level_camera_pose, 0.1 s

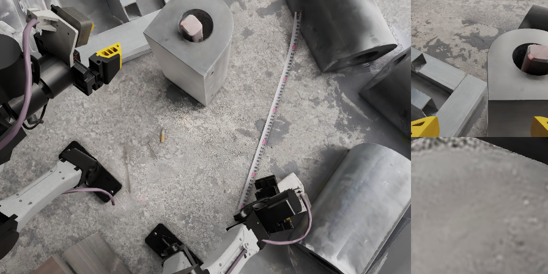R 211 895 -85, 49 86 16, 32 0 -95, 94. L -180 506 225, 54 41 73, 80 1 -60, 57. Camera 915, 0 99 11, 100 0 0
R553724229549586516532500405094 L455627306554541573580501440057

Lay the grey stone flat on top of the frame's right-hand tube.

R551726228546587517533501406094 L449619302556538574579501439057
